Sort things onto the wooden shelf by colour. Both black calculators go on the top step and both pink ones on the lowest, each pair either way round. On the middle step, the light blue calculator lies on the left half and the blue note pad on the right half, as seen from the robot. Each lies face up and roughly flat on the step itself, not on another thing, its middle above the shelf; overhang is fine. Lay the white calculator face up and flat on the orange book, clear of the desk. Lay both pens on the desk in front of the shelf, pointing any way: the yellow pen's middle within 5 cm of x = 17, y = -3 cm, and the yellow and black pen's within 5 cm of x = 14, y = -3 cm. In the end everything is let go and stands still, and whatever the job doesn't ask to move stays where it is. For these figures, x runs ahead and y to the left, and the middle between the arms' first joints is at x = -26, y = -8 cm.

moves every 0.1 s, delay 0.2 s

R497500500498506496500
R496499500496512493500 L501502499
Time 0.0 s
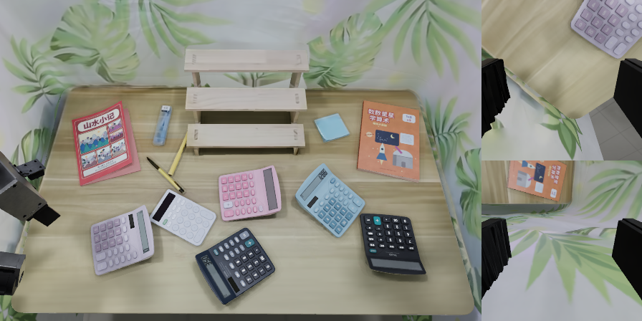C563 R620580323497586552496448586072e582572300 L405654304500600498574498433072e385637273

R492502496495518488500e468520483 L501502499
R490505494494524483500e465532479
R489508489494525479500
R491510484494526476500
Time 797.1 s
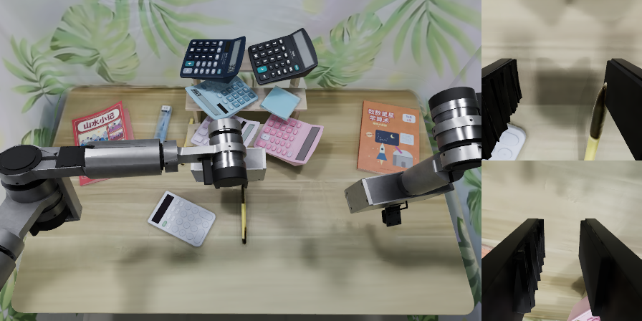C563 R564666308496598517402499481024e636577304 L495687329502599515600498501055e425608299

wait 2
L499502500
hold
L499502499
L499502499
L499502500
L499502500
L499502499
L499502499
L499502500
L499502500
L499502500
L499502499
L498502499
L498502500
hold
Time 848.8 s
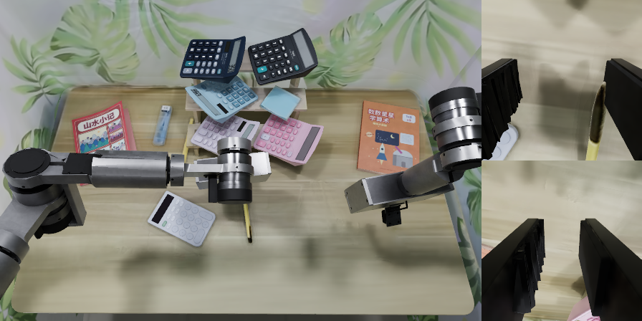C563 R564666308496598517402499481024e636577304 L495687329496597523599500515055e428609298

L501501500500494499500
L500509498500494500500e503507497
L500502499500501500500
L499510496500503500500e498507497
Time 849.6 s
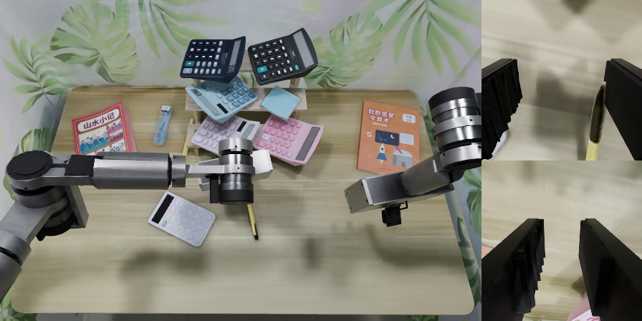C563 R564666308496598517402499481024e636577304 L496687330498597524598497519055e428610298

L491511496499521503500e485505499
L495503500500513500500
L488511497499520504500e485507498
L495503500500508501500
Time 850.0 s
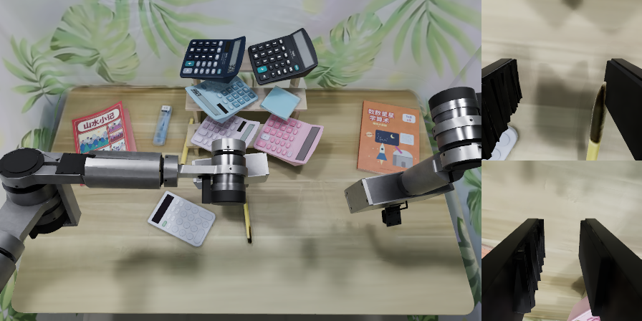C563 R564666308496598517402499481024e636577304 L496686329501597524600497505055e425609299

L491509498500512503500e493505498
L495503500500511501500e491506498
L488513496499514504500e490509497
L495505499499508501500
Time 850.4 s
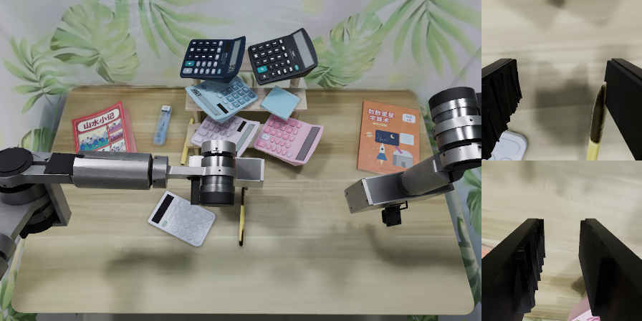C563 R564666308496598517402499481024e636577304 L495687329505597525599497490055e421609299

L498501500500505500500
L500501500500503500500
hold
L500501500500499500500
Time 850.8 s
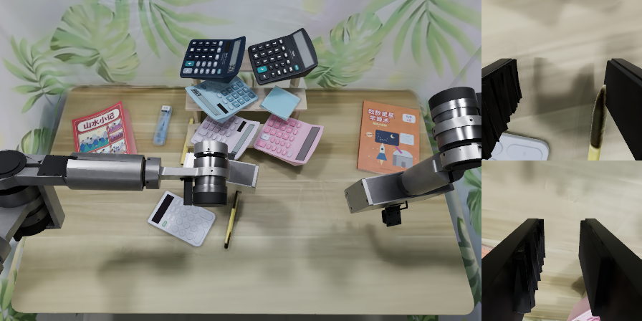C563 R564666308496598517402499481024e636577304 L493688329506597524598499478055e419610298

L500501500500495500500
L501501501500493500500
L502501500500491500500
L504505499500487500500e511506497
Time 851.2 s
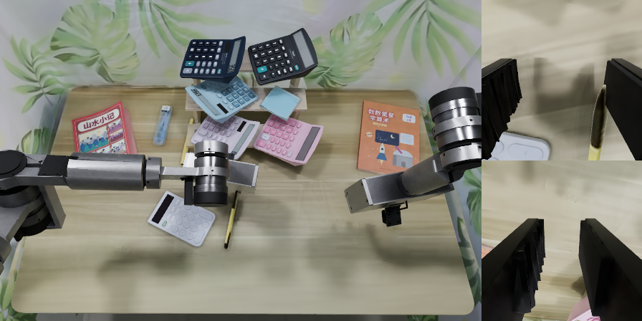C563 R564666308496598517402499481024e636577304 L492688329505597524598500480055e419610298

L504503499500489500500
L502503499500487500500e509505497
L503504499500491499500
L503509497499489499500e508508496
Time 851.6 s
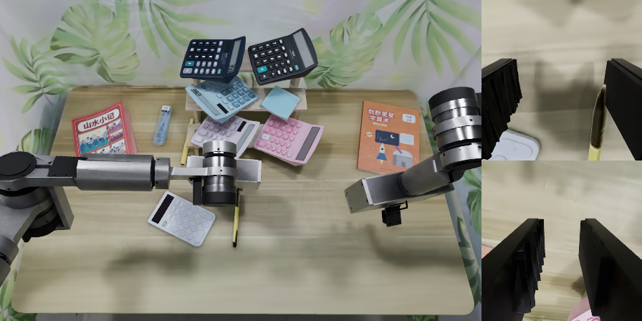C563 R564666308496598517402499481024e636577304 L493688329502597524600500492055e422611298

L502502499
L500510495498497500500e504507497
L500504498
L500502499
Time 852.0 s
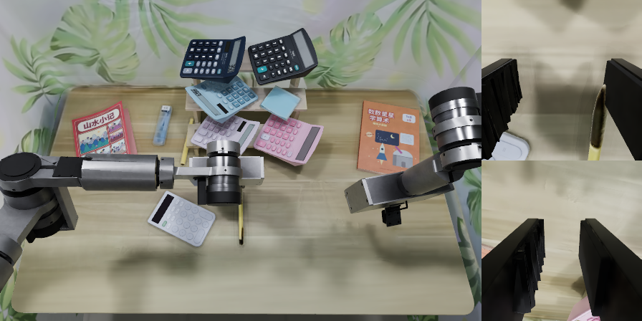C563 R564666308496598517402499481024e636577304 L494688330501597525600499501055e423611298

L500502499
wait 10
L501501499500494501500
L502501499500488501500
L503501499500486499500
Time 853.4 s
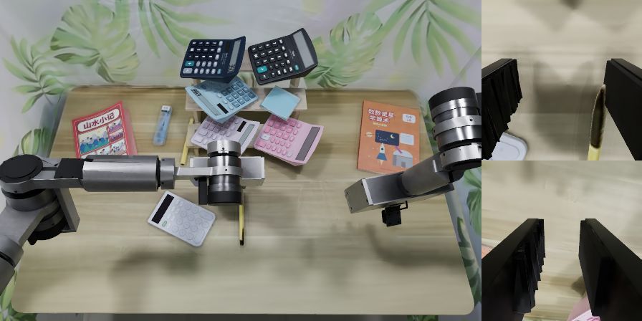C563 R564666308496598517402499481024e636577304 L494688330500597524600500501055e424612298

L502507498500484500500e512506496
L503503499500491500500
L503507497500491500500e507505497
L501501499500498500500
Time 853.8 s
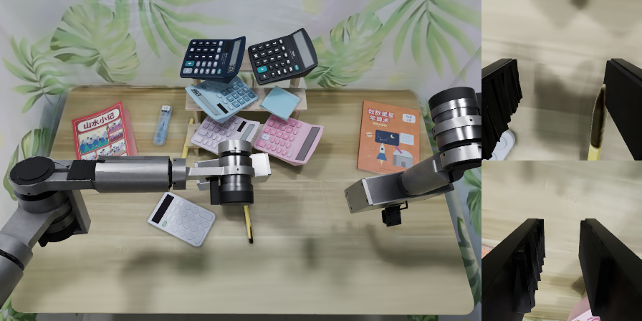C563 R564666308496598517402499481024e636577304 L495688330496597524599500516055e428612297

L499511496500498500500e501506497
L499503499500505500500
L499513494499508500500e494507498
L497505497499511500500
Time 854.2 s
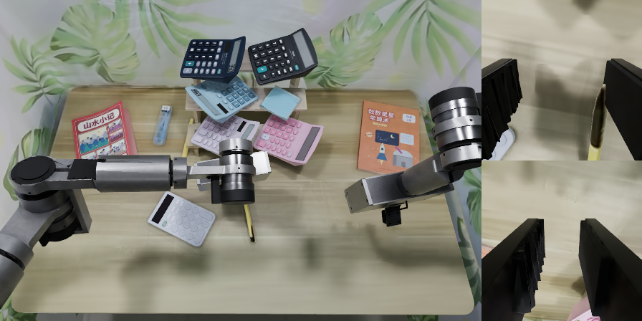C563 R564666308496598517402499481024e636577304 L495688330496597524598500518055e428612297

L495513493498519501500e486507498
L494507497499514501500
L491510497500521503500e486506498
L495508498500514501500e488506498
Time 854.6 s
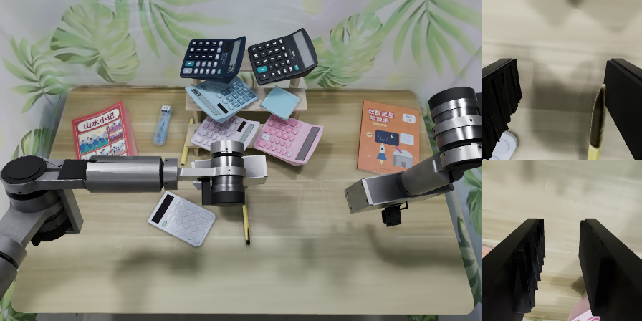C563 R564666308496598517402499481024e636577304 L495688329502597524600498504055e424612297

L495506498499511501500
L497501500500508500500
L497502500500505500500
L499502500500502501500
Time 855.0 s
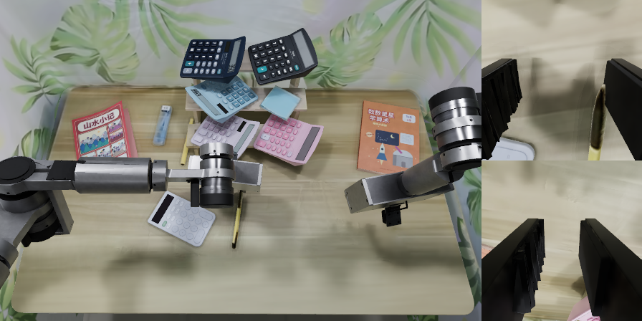C563 R564666308496598517402499481024e636577304 L495689329506597524599498484055e421613297

L499501500500499501500
L500501500500495501500
L501501500500491501500
L502501500500488500500
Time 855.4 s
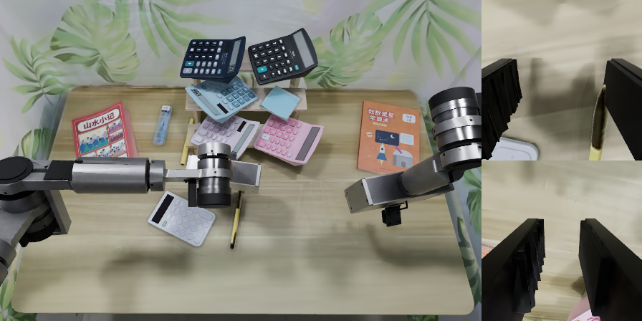C563 R564666308496598517402499481024e636577304 L494689329505597524599498484055e420613297

L502501500500485499500
L503500500500485500500
L505509498500475500500e521510493
L507503499500486499500
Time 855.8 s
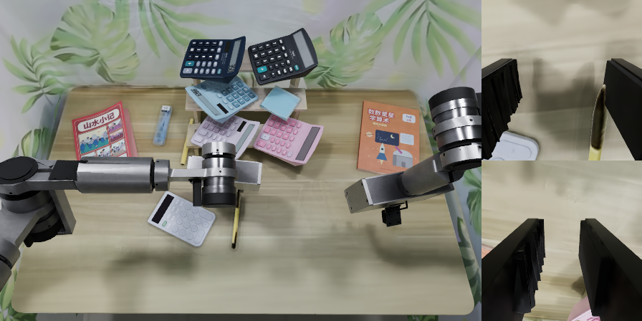C563 R564666308496598517402499481024e636577304 L493689329501597524600500496055e422613297

L501505498499486499500e509506496
L503501499500491500500
L500509497500490500500e507507496
L502502499500498499500
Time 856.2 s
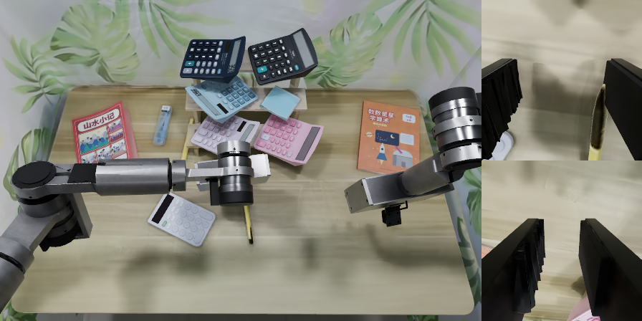C563 R564666308496598517402499481024e636577304 L495689330496597524599500516055e428614296

L502514495500496500500e505510494
L500505497500505500500
L499511496500508501500e496509496
L498503499499511501500
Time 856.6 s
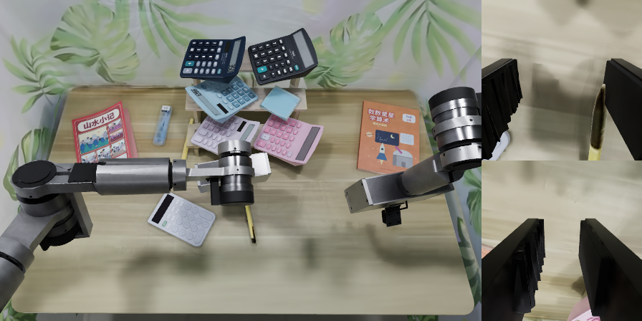C563 R564666308496598517402499481024e636577304 L495689329497597524598499517055e428614296

L495515495499518502500e488511496
L495506498500508500500e492508497
L495511496500517501500e488510496
L496504498499511501500
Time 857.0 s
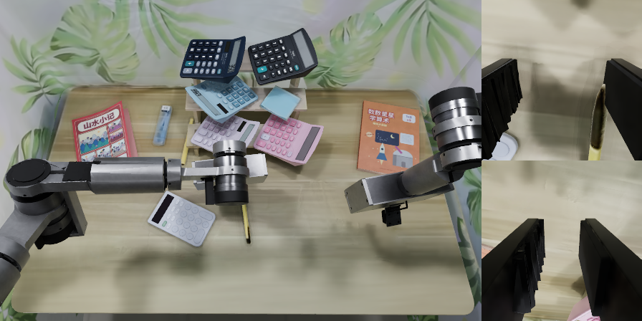C563 R564666308496598517402499481024e636577304 L495689330500597525600498508055e426614297

L489516494499518504500e487508497
L494505499500509500500e491506498
L488516496499518504500e487510496
L495508498500510501500e492505498
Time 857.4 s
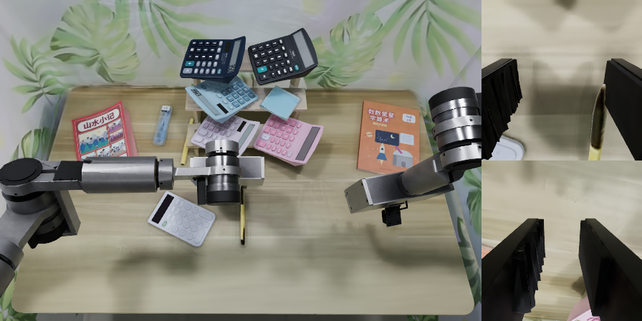C563 R564666308496598517402499481024e636577304 L495689330504597525600497494055e423613297

L496505498500504500500
L488519493498507504500e495509496
L500500500500500500500
L500500500500500500500
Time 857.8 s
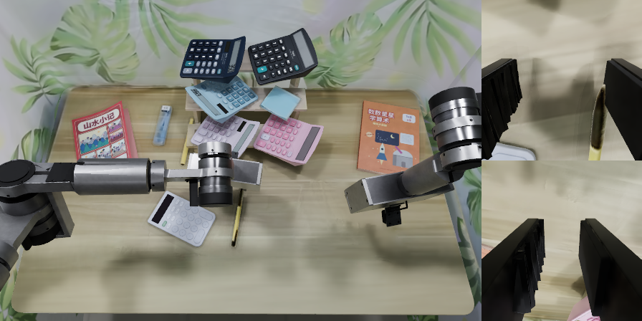C563 R564666308496598517402499481024e636577304 L495689330507597525599497484055e420614297

L503496500
L501498500
hold
hold
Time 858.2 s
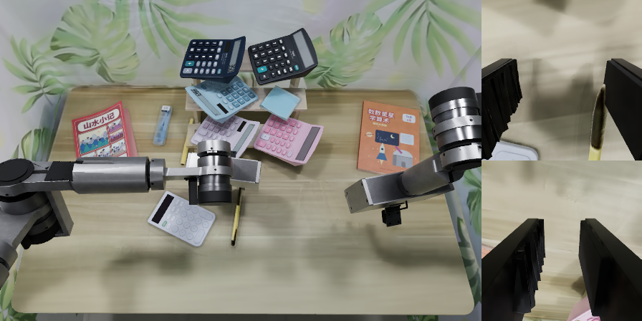C563 R564666308496598517402499481024e636577304 L494688330506597525599497485055e420614297

hold
hold
L501501500
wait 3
L500503501
L500504501
L500503500
hold
L500501501
